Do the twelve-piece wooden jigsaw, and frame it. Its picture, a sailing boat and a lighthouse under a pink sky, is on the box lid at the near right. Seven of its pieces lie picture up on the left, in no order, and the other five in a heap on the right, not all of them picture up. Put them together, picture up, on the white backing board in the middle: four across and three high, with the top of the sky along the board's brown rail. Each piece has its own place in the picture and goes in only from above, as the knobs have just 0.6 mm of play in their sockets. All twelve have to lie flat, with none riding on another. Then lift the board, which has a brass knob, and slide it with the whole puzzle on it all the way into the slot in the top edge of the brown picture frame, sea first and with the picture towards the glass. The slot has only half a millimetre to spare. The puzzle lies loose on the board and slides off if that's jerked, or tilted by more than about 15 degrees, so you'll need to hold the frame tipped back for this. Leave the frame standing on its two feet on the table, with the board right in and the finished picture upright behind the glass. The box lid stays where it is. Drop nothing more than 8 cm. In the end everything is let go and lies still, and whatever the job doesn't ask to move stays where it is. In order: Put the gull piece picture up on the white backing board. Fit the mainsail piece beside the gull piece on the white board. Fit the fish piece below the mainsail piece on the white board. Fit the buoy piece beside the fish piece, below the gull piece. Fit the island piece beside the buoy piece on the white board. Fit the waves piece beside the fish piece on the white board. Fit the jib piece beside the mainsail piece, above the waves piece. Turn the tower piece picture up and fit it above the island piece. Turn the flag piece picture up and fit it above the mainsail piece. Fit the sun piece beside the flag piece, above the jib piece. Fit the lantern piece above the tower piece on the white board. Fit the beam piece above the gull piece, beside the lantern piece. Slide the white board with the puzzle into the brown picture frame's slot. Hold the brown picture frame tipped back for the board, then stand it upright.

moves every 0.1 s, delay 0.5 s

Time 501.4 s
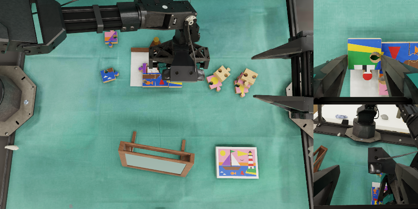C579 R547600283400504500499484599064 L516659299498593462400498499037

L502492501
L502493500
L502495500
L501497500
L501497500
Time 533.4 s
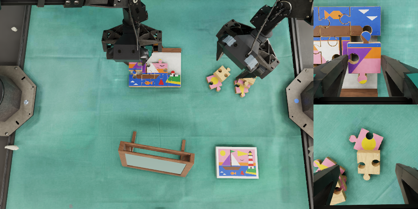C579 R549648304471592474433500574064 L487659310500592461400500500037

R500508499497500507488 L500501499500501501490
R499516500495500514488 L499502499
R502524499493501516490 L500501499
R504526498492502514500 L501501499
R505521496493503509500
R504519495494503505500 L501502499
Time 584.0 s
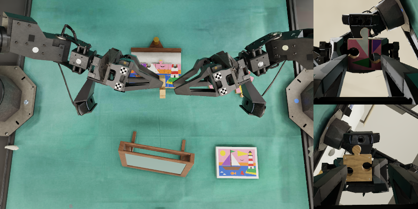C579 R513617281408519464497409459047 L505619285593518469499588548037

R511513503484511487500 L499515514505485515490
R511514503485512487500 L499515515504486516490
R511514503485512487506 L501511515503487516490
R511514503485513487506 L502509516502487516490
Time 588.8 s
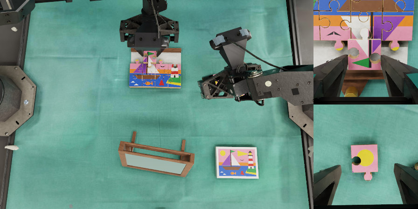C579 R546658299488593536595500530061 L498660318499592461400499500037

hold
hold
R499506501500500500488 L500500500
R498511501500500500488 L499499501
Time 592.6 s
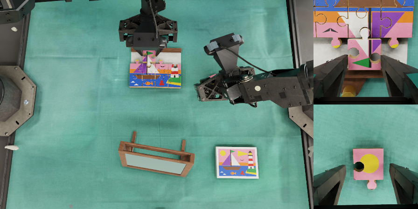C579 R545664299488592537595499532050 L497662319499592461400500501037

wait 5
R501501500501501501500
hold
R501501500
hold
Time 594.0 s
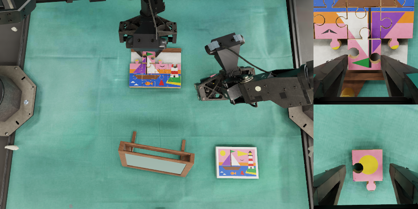C579 R545665300488592537595500531050 L497662318499592461400499500037

hold
hold
hold
hold
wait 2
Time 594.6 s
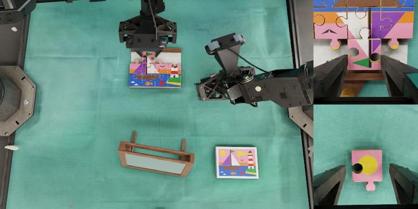C579 R545665300488592538595500531050 L497663318499592461400499501037

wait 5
L500501500
L501503500
L500504500
L501504500
L500504500
L501502500
L501501500500500500514
L501501500500500500506
hold
hold
hold
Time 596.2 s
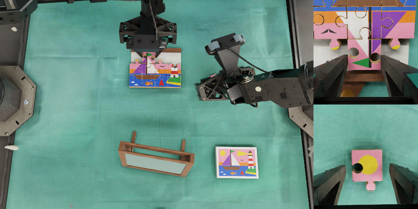C579 R545665300488592538595500531050 L497664318499592461400499501037

hold
hold
L502494501501500498500
L503489501502500497500
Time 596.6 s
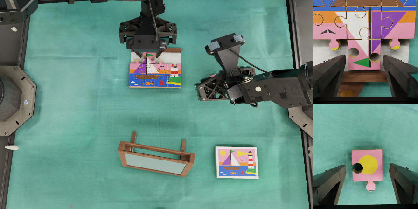C579 R545665300488592538595500531050 L497664318499592461400499501042

L501484500
L499478500
L492479497502494500500
L487482494503487502500
R500500500500500500474 L482485491504482503500
R500500500500500500474 L478487490505481502500
R499498500500500501486 L476489488505481502505
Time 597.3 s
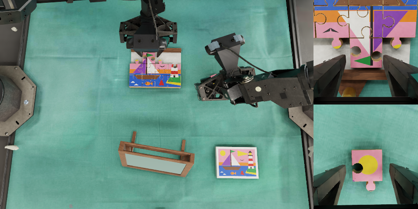C579 R545665300488592538595500531050 L497661319501592462400501501042

R499496500500500501491 L477489487505480502505
R498490500500500501491 L476490487504480502500
R498484500500500501491 L476490487504480502500
R491478501499497501490 L476491487504480502500
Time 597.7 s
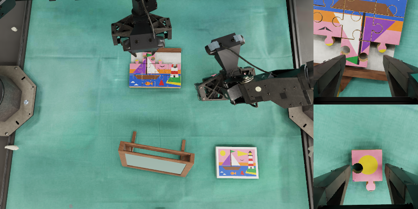C579 R545665300488592538595500531034 L491657316504594465402497480042

R484475502498494501490 L476492487504480502500
R472479506498488501490 L476492487504480501505
R465484510497484501490 L476493488503480501505
R460489511497482501490 L475493488503480500500
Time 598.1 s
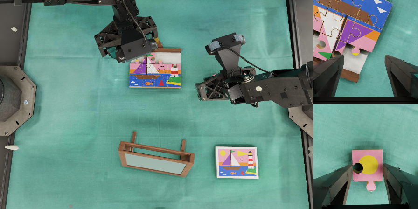C579 R546663300489592538595499531034 L483654312509595472411496455046

R459493512497482501490 L475494487503480500500
R458494511498481501490 L475495487502480500500
R457493511498481501490 L476495487502481500500
R457493511498481502490 L475496488502480500500
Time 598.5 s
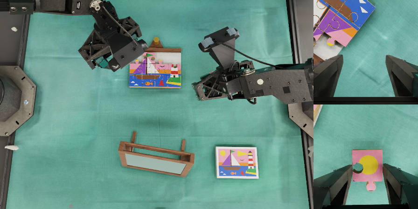C579 R539658300485593534589498546034 L475651308514597479426496433051

R457492512498481503490 L475496488502480500500
R456491513498481503490 L476496488501480499500
R457491512499481504490 L476496488501481499500
R457490512499481504490 L476497488501481499500
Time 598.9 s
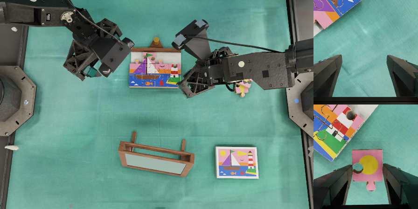C579 R526657304480594526573497568034 L467648304519597485447498415051

R457489513499481505490 L476497488501481499500
R456489513499481505490 L476498488501480498500
R456489513500481506490 L476498489501480498500
R458488512500482506490 L477499489500482498500
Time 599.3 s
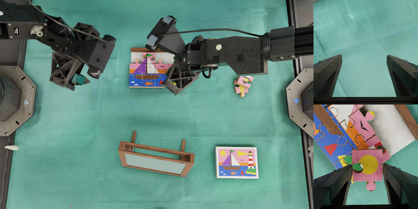C579 R513657307474595518552498585034 L458645300524597492472499404051

R462487511500484506490 L479499491500485499500
R469486510500489506490 L483501494500488500500
R474489510500491506490 L490503497501494501500
R478490511500491506490 L495505499
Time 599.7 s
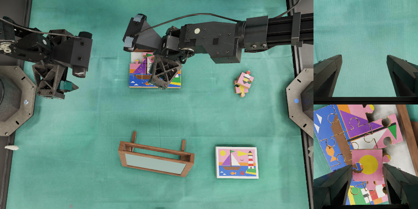C579 R500657310469595509527500596034 L450642295528596499499500400051

R480490511500492506490 L498505501
R484490510500495505490 L498505501
R489491509500499505490 L499505501
R493493508500500504490 L499506501
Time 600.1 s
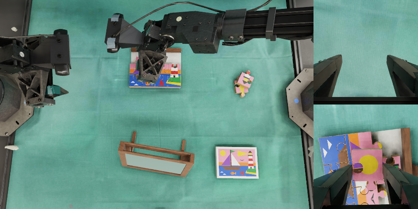C579 R490657312465594503509500600034 L445641292531595503515498401051

R495493508500501504490 L499505501
R496495509500501504490 L500503500
R497496509500501504490
R498496507500501503490
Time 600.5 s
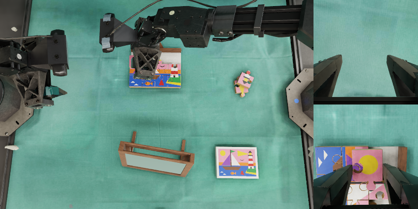C579 R487658314464593500500500600034 L444641292531595504515499401051

R498494505
R497492504
R497492504
R497492504
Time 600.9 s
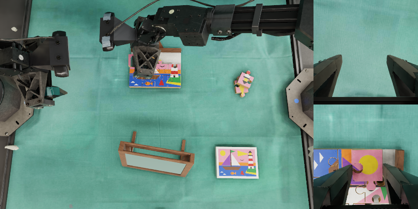C579 R487659315462593500500500600034 L444642292530595504515499401051

R497492504
R497492504
R498492503
R497493501
R497493501
R498493501
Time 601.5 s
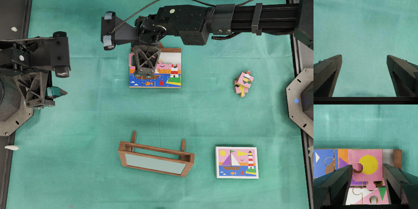C579 R487659316462592500500500600034 L444642292530595504515500401051

R498494501
R498494500
R499497500
hold
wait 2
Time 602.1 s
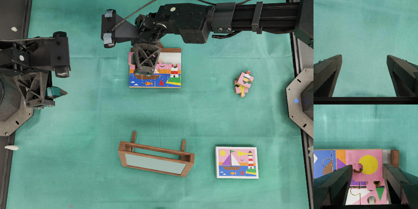C579 R486659316461592500501500600034 L444642292530595504515500401051

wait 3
R499502501500501500490
R500505502
R500505501
R502506502
R503508502
R503508502
R504509502
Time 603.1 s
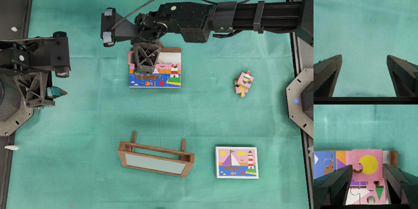C579 R486658317460592501501500600034 L444642292530595504515500401051

R504510502
R504511502
R504511501
R504511499
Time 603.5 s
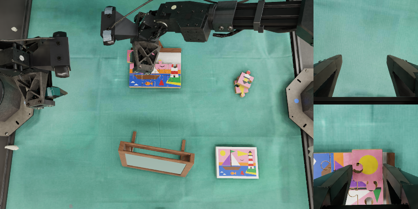C579 R486658318459591501502499600034 L444642292530595504515500401051

R504511498
R504512498
R505512497
R504511497
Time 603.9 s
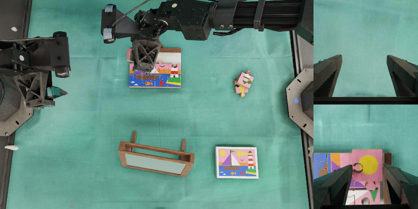C579 R486657319458591501502499600034 L444642292530595504515500401051

R505512497
R504510499
R503508499
R501505500
R501503500
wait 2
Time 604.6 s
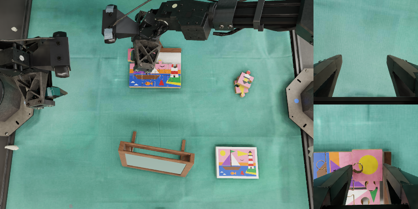C579 R486659318459591501502500600034 L444642292530595504515500401051

hold
R500502500
R501504500
R501506500
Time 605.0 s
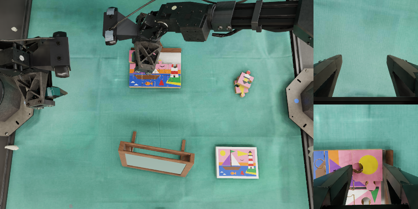C579 R487660318460592501502500600034 L444642292530595504515500401051

R501505500
R501503499
hold
hold
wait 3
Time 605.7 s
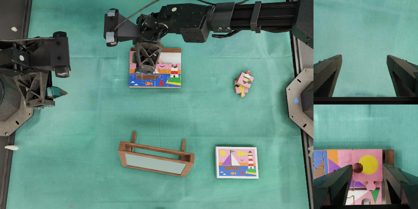C579 R487662318460592501502500600034 L444642292530595504515500401051

hold
R500501500500501500514
R499500500500501500506
hold
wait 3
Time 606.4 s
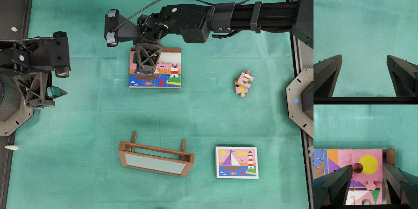C579 R487662318460592501502500600037 L444642292530595504515500401051

hold
hold
hold
R499498500
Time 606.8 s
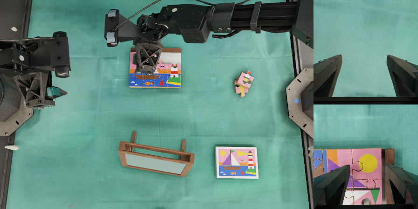C579 R487662318460592501503500600040 L444642292530595504515500401051

R499498500
R499498500
R499498501
hold
R499498500
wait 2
R499494501501500501500
R498489500501500502500
R502485500501498502500
R507481498501497501500
R521482496501492500506
R535487493501487499506
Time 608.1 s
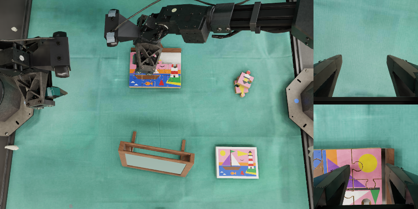C579 R487662318461592501503500600040 L444642292530595504515500401051

R533492494500489498500
R535493495500489498507
R539494493500487498507
R540495492500487498500
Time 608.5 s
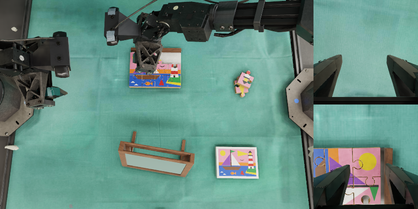C579 R489659318460592500498499600042 L444642292530595504515500401051

R542495493499487498507
R544496491499486498507
R543497491499487498500
R543498491499487498507
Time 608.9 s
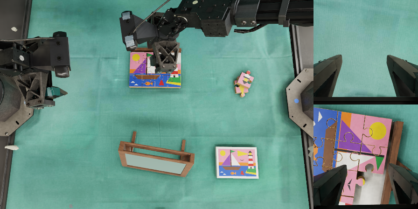C579 R501656316463593495481498598051 L444642292530595504515500401051

R544498490499486498507
R542499491499487497500
R544500490498487497500
R545501489498486498500
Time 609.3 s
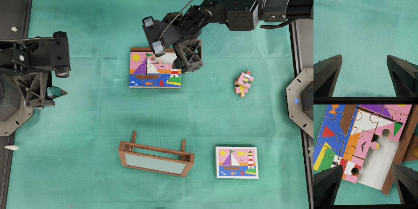C579 R514654314465593489463497593057 L444642292530595504515500401051

R543501490498486498500
R544501489497487498500
R546501488497486498500
R544502488497487498500
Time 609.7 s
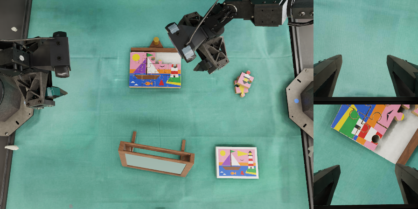C579 R527652311469594484447497585063 L444642292530595504515500401051

R544503488496486498500
R544503487496486498500
R542503487496487498500
R530504490496492498500
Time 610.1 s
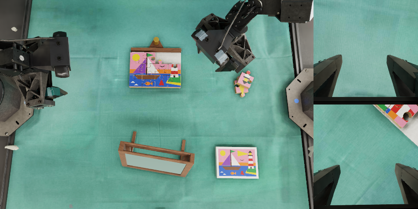C579 R541651309472594478432497573063 L444642292530595504515500401051

R525505490496494498500
R525505490496493498500
R524505490496493498500
R521506491496495497500
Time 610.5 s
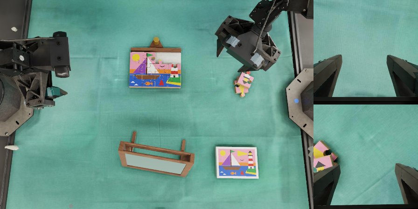C579 R554649307476593473420497560063 L444642292530595504515500401051

R519506491496496497500
R517506492496496498500
R515506492496496498500
R515506492497497497500
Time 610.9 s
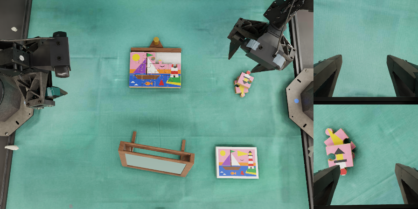C579 R560648306478593470415497553063 L444642292530595504515500401051

R515506492497497497500
R514506492496497498500
R511507493496498498500
R508507493496499497500
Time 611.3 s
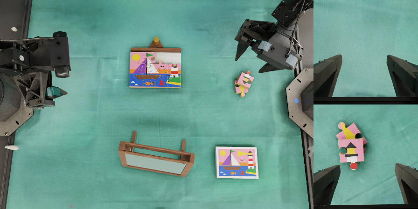C579 R564648305479592468413497549063 L444642292530595504515500401051

R506507493496500497500
R506507493496500497500
R506507493497500497500
R505506494497500498500
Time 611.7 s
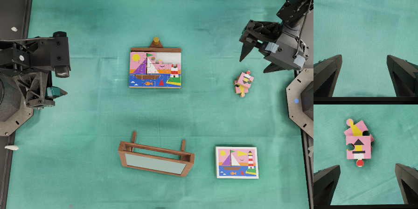C579 R567648305480593468411496546063 L444642292530595504515500401051

R503504496
R501502498
hold
hold
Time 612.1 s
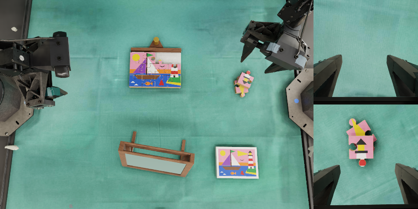C579 R567648304481592467411498546063 L444642292530595504515500401051

hold
hold
R499509496498500499500
R497517493497500499500
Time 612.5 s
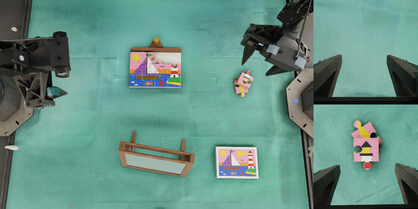C579 R568649303482592465411500546063 L444642292530595504515500401051

R496517492
R496515492498500500500
R496513494
R497511494498499500500
R497509495
R498507495
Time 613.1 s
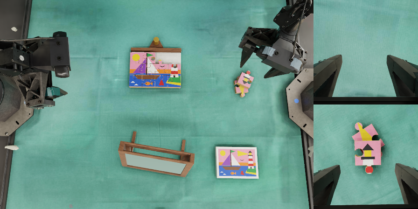C579 R568653302482591463412502547063 L444642292530595504515500401051

R499507497
R499507497
R500508498
R500507498
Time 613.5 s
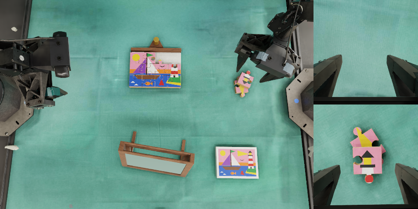C579 R567657300482590461412503547063 L444642292530595504515500401051

R499504498
R499502498
R500501497
R500500497
